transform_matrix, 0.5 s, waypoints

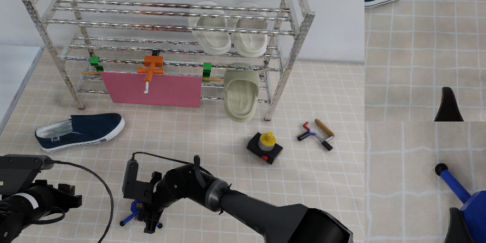R 235 135 50, -1 50 -87, 100 2 -1, 44. L 213 289 194, 57 0 -82, 3 -100 2, 41. Camera 10 11 764, 58 5 -81, 8 -100 0
right matrix: -0.010 1.000 -0.012 0.235 0.866 0.015 0.501 0.135 0.501 -0.005 -0.866 0.050; gripper: 0.044
left matrix: 0.823 0.029 0.567 0.213 0.033 -0.999 0.004 0.289 0.567 0.015 -0.824 0.194; gripper: 0.041

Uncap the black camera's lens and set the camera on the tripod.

right matrix: 0.371 0.919 0.137 0.272 0.812 -0.392 0.432 -0.002 0.451 -0.049 -0.891 0.153; gripper: 0.068
left matrix: 0.823 0.029 0.567 0.213 0.032 -0.999 0.004 0.290 0.566 0.014 -0.824 0.194; gripper: 0.042
